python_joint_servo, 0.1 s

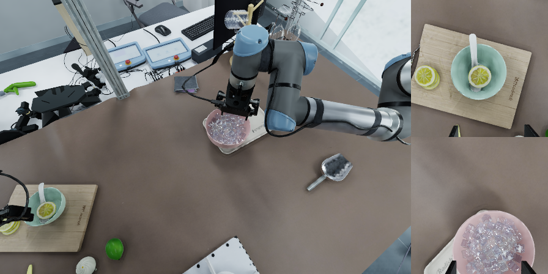R joints 50 -71 119 -106 122 -83, 453 -330 216, 0 0 -100, 74 67 0, 87. L joints -57 -103 -113 -85 -126 -28, 488 421 194, 0 0 -100, -27 -96 0, 87. Camera 153 -21 799, 42 -26 -87, -52 -85 0
right.servo_j([0.878, -1.240, 2.083, -1.856, 2.133, -1.451])
right.gripper.move(0.087)
left.servo_j([-0.992, -1.801, -1.972, -1.475, -2.204, -0.496])
left.gripper.move(0.087)

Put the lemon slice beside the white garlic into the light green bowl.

right.gripper.move(0.088)
left.servo_j([-0.994, -1.801, -1.974, -1.473, -2.206, -0.495])
